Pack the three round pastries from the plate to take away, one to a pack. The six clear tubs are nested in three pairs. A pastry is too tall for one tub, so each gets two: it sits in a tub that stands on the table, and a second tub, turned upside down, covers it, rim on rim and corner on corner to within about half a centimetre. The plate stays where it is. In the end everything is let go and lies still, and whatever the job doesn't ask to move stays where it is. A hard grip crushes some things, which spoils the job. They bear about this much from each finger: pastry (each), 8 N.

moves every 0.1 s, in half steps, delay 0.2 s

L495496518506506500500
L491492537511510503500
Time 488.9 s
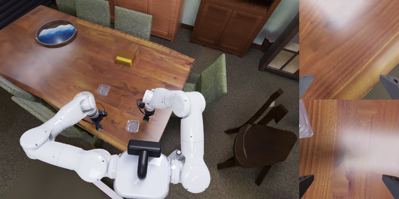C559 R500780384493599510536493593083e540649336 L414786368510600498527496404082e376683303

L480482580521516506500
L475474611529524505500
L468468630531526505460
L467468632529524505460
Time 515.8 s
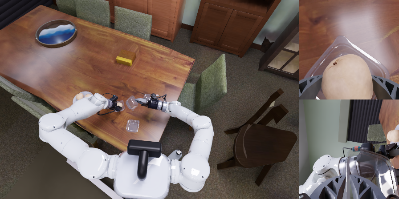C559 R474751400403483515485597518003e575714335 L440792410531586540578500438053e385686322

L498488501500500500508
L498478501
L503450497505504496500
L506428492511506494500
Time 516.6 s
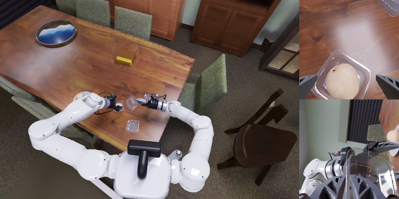C559 R474751400403483515485597518003e574714335 L442776406539580546572505430077e379685309

R451496503 L523410436541528478500
R447498504 L527428453538526480500
R465498503 L517462474524516488500
R486498502 L506490487509506495500
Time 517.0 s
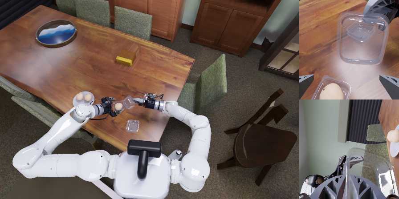C559 R468751401403483515486597518003e571715336 L448756393561556555556518419082e373690283

R499498504 L503498495
hold
hold
hold
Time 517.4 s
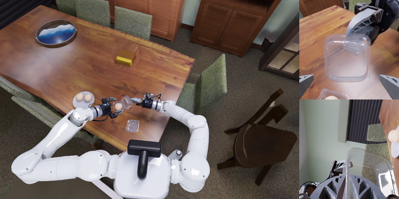C559 R465751401403483515486597518003e569716336 L450753391566550556553522418082e373692279

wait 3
L509502508
L518506515
L529514524
L535518531
L534522527
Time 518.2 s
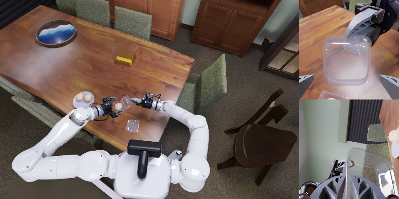C559 R465751401403483515485597518003e569716337 L452754393566549556553522418082e373691282

L528520521
L519518515
L516514512
L509508508
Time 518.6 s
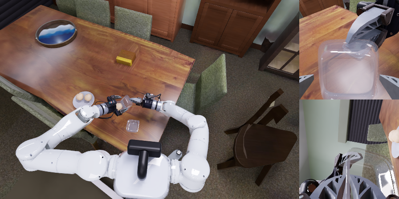C559 R465751401403483515485597518003e569716337 L457757398566549556553522418082e374688292

L505504503
L501502502500500500489
L501502502500500500489
L499500503500498500493
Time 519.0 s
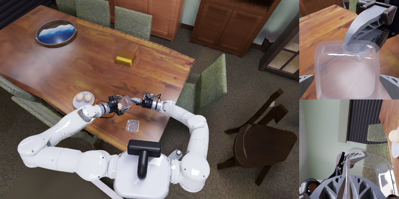C559 R465751401403483515485597518003e569716337 L459758399566550556553522418080e374687295

L499500503500498500493
L499500503500500500494
L498500501500500500504
hold
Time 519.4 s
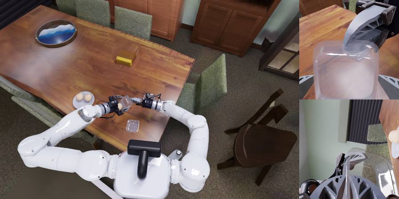C559 R465751402403483515485597518003e569716337 L459759399566550556553522418077e374687295

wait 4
R504502499500500500524
R508502498500500500524
R525506494501500497517 L496502501497502505500
R542512493504500494500 L494504500495502510500
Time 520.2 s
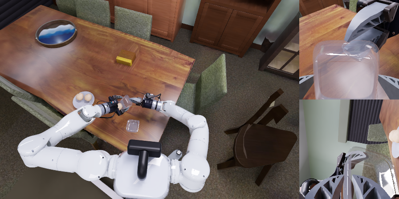C559 R465751401403482514485597518017e569715336 L459759399566550556553522418077e374687295

R547516483519496479500 L477510505485506526500
R543520471529490467500 L463518508473510540500
R536518463539486458500 L447522523467512548500
R530522455545484450500 L442530529465514553500
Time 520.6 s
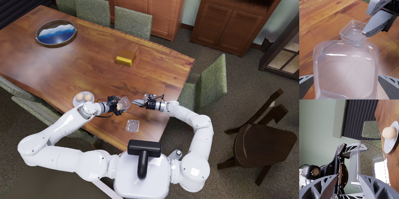C559 R471754397401491510494596526026e575711336 L454763398559564549548520415077e375686299

R523518446547482449500 L440538534464516558500
R518516444547482449500 L442542535464516558500
R510518440545482450500 L449542531463514554500
R506516439545482452500 L457540524464512551500
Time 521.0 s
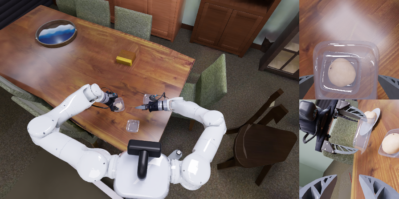C559 R476760387403525500521580556026e585696334 L440771403531592523534512407077e384677318

R503516436547482451500 L474528517476510537500
R500516435547482449500 L490516509486508521500
R497516432545482450500 L496508501493504511500
R494518430545480450500 L502504499
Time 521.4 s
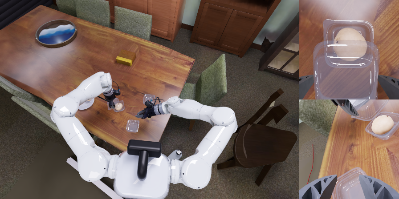C559 R478765375419558504537546581026e590680332 L432777407503600502525501403077e402672338

R493518431545478450500e445430520 L503502497
R491516433545478450500e421434529 L503502497
R495518439546480447500 L503502497
R493516439544478448500
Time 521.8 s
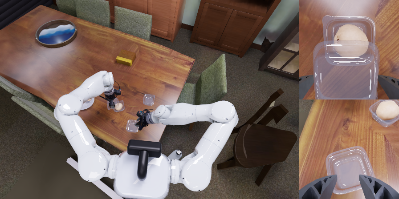C559 R478770364444581518535503594026e582667334 L431778408500600501524501403077e406672340

R491512446542478453500
R490512455540480456500
R492508469526486471500
R491504478514490485500
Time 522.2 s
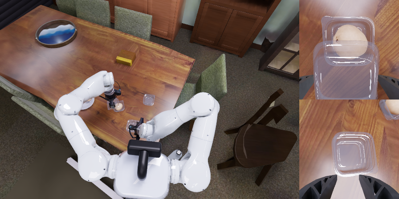C559 R478773354471587540517463591026e560659340 L432778407500600500524500403077e406672340

R501502496506498494500
hold
hold
hold
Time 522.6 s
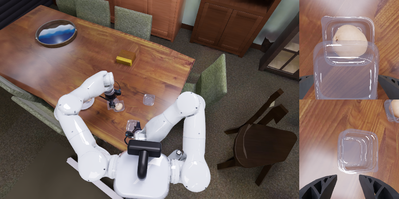C559 R477774350478585547507453588026e546659342 L432778407500600500524500403077e406672340

L511502501501500497500
L522504503
L536518507500500494500
L546532513500500494500
L534538508
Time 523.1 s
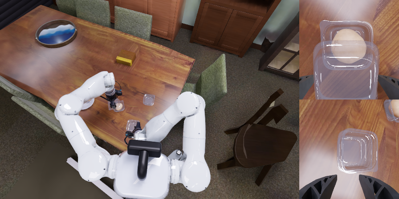C559 R477774351478585547507453588026e546659342 L433778407500600500524500403077e406672340

L523536505
L508526504
L503516503
L501506504
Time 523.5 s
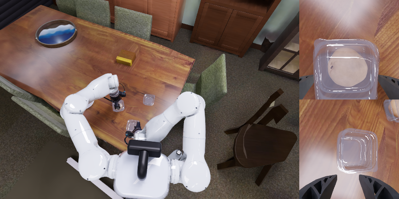C559 R477774351478585547508453588026e546659342 L440785408503600500524499403077e410677344

L501502504
L502498506
L502498506
L503498503
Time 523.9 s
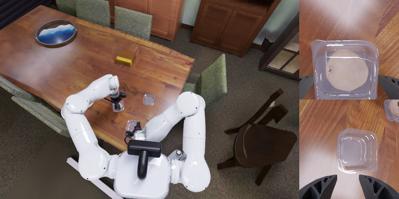C559 R477774351478585547508453588026e546659342 L440788408503600500524499403077e410678344

hold
L501498502502500499514
L501496502502500499506
L496482501
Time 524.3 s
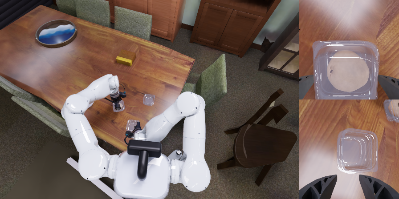C559 R477774351478585547508453588026e546659342 L441788409503600500524500403077e410678344

L494470500
L487452498
L480442496
L481454500
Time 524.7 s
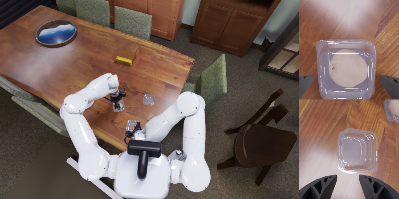C559 R477774351478585547508453588026e546659342 L440783408504600501524500403082e409676343

L487472500
L493490498
L496496499
L496500499
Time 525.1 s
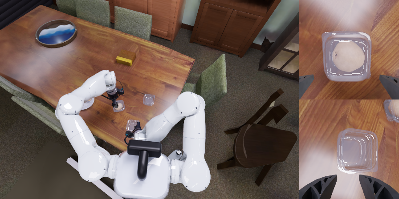C559 R477774351478585547508453588026e546659342 L438776408504600501524500403082e407672341

hold
hold
hold
hold
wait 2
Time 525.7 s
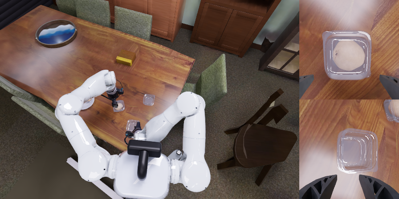C559 R477774351478585547508453588026e546659342 L437776408503600501524500403082e406672340

hold
L494498502502490499500
L487496504504482499500
L471492509508460498500
L456488512510442497500
L442492515511434494500
L436498516513432494500
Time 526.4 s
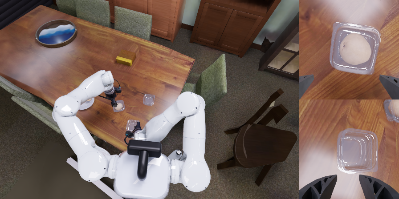C559 R477774351478585547508453588026e546659342 L432774410503600506544504410082e402672338

L428504517513432494491
L426506518513432494491
L411506518512428498494
L405508518512428498500
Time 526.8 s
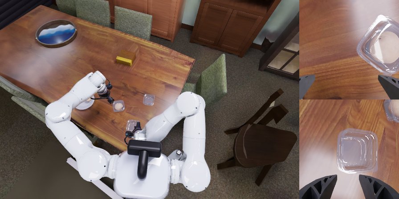C559 R477774351478585547508453588026e546659342 L422774413503599515578507437078e395675332

L407512517511428496500
L416514519511430494500e497500497
L419514517511430496500e506494504
L415510517511432501500
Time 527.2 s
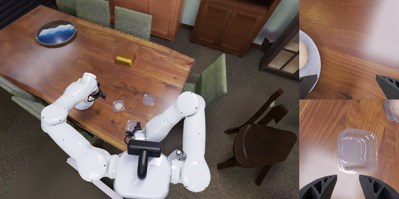C559 R477774351478585547508453588026e546659342 L402776418495597524599508491073e391676328

L426510513510432497500
L435512513510432497500
L451510511510444497500
L467506508508456498500
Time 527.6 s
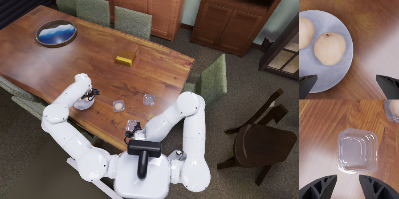C559 R477774351478585547508453588026e546659342 L386778422484595527591504542073e392676329

L484504503504476499500
L497502503500492500500
hold
Le497510499
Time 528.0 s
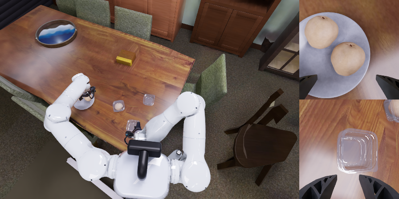C559 R477774351478585547508453588026e546659342 L379779423478594526577500564073e393678331

L504502499e495510497
hold
hold
hold
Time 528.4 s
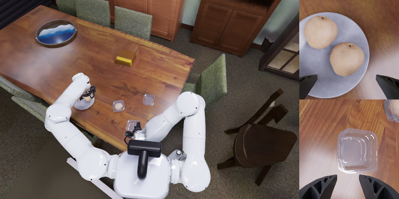C559 R477774351478585547508453588026e546659342 L379779423478594526576500564073e393679331

hold
hold
hold
hold
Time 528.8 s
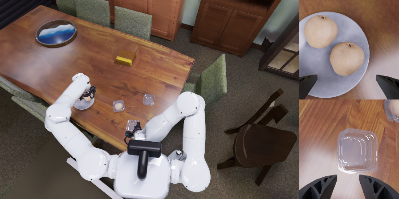C559 R477774351478585547508453588026e546659342 L380779423478594526576500564073e393679331

hold
R490512503 L495510504
R480522504 L490520509
R472544511500502500500 L487536517
R466560519 L485548519
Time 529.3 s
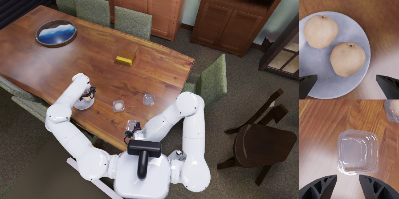C559 R476775351478585547508453588026e545660342 L379780423478594526576500565073e394680332

R476560523 L488546514
R483552520 L491538511e514538512
R493538517 L493530511e511534509
R495528512 L497528509
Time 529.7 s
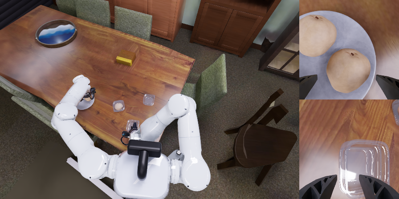C559 R470785355479585548508453588026e538668344 L376788426478594526576501564073e398685336

R498514507500502500482 L499518509
R499506503500502500482 L500512506
R500500500500500500483 L502506506502500499481
R500496500500500500493e512508505 L503502503500500500481
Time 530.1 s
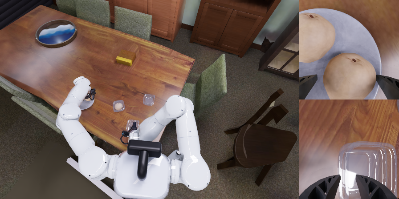C559 R469790357479585548509453588013e536671345 L375793428478594526576501565073e400690338

R500488500e516504503 L503498503500500500489
R497482499
R497468499 L503488503e491502492
R501454502 L503476503e486496490
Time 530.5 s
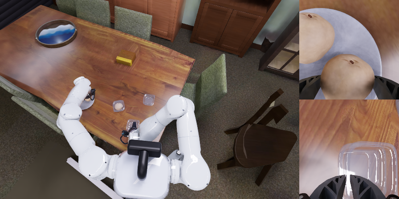C559 R469789357479585548509453588003e538672345 L375794428477594526576501565055e400691338

R499460504 L503468501
R499474503 L498462501
R500490500 L499470503
R500496500 L501482502
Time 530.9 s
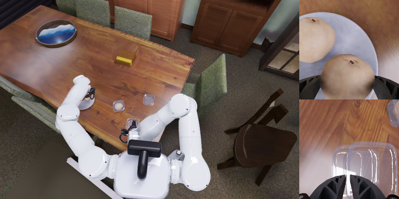C559 R469782357479585548509453588003e540668344 L375789428477594525576501565054e398690336

L503494501
hold
hold
hold
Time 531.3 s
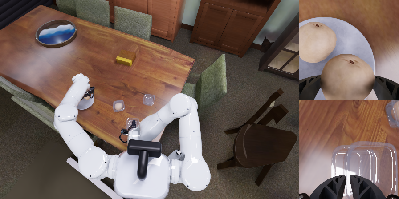C559 R469781357479585548509453588003e540667344 L375786428477594526576501565054e397688336

R505494503492502507498 L514492491500510500500
R508490504485506513498 L529488480498518501500
R519476515473514528498 L559480454496536499500
R526468515460518538498 L584474433494550500500
R540458527455526544498 L603474421493554498500
R545456528453526544498 L608478419493552498500
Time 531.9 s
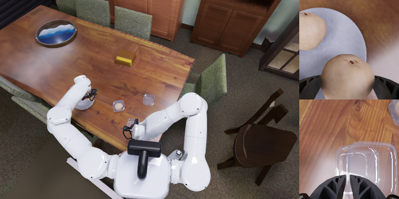C559 R471779356469589534519470594003e555666343 L384783422482594527587503549054e391684329

R550458530451526545498 L610484416494550500500
R553458535452526547498 L610488416496548499500
R558460536452528547498 L611490414496546499500
R560464535451528545498 L611490414494544500500
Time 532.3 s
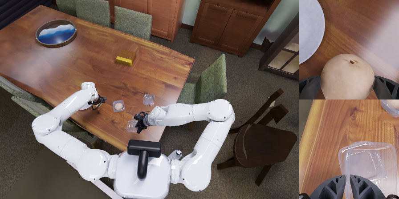C559 R477771359448584513535508593003e582667335 L403780408491596528598504518054e383681318

R560464535451526543498 L612492416494544500500
R560466535451526543498 L610494416496546499500
R562468535451526543498 L610496416496548499500
R561470533450524546498 L612494416494548500500e512476519
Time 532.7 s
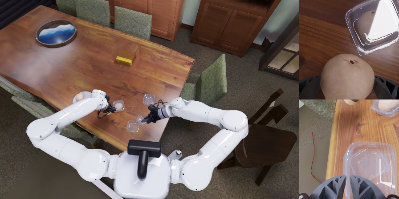C559 R488760365420560495539557573003e599675323 L428778389501597525598504481054e381681313

R560472531450524546498 L614492417494552500500e521468533
R558476532449526544498 L612494416494558502500
R555478528448524542498 L594496426494554502500
R552478525451522543498 L582496436494548500500
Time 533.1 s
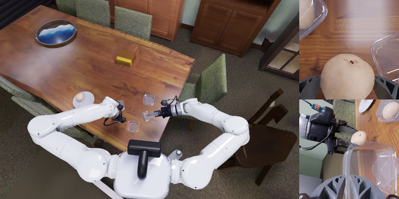C559 R498751370405532493525586545003e603683320 L448777374508598520588502453054e382678316

R549480522451524543498 L549498463496530501500e527470531
R547484521449524544498 L524500482498516501500e521468520
R538488515452520541498 L503500497
R533490512455518537498
